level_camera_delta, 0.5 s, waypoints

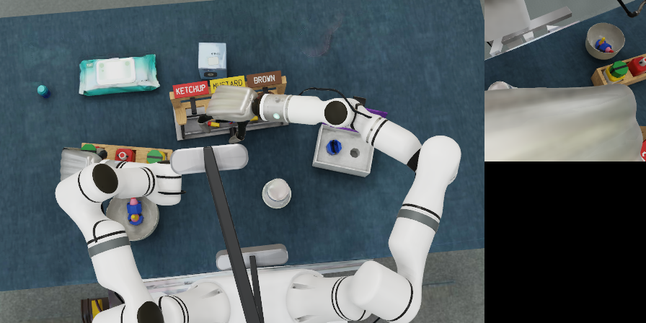R -49 1339 315, -29 72 -63, -92 -2 39, 47, tips -20 91 126, -34 135 145, -32 81 87, -42 81 67, -56 83 54. L -372 1438 296, 3 83 56, -100 1 5, 35, tips -3 93 122, 13 128 146, 18 80 84, 35 78 77, 50 82 63. Camera 1569, 0 98 19, 100 0 0

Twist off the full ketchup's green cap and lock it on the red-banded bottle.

R568522503504526489499 L500515500500500500465t500499501i500500500
